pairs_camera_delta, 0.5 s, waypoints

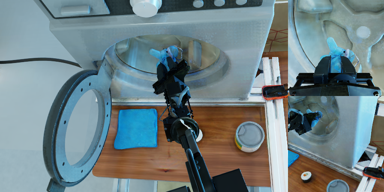R 55 -71 737, -12 -69 72, 70 -57 -43, 16. Camera 826, -21 -37 -91

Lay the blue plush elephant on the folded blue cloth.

position x=-64 y=+103 z=+15 rotation rx=+2.6 ry=-1.8 rz=-1.0 grip=-16
